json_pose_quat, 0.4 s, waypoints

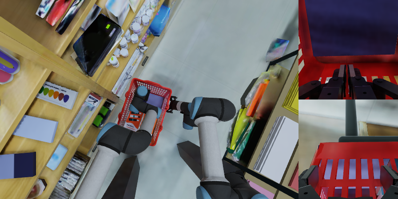R 514 -180 -571, 35 53 -77, -83 55 1, 73. L 657 34 -574, 11 17 -98, -84 54 0, 4. Camera 431 -7 889, 10 -3 -99, -27 -96 0
{"right": {"position": [0.514, -0.180, -0.571], "rotation": [0.296, -0.444, 0.830, 0.163], "gripper": 0.073}, "left": {"position": [0.657, 0.034, -0.574], "rotation": [0.089, -0.478, 0.873, 0.049], "gripper": 0.004}}

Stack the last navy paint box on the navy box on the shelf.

{"left": {"position": [0.655, 0.036, -0.611], "rotation": [0.087, -0.476, 0.874, 0.051]}}
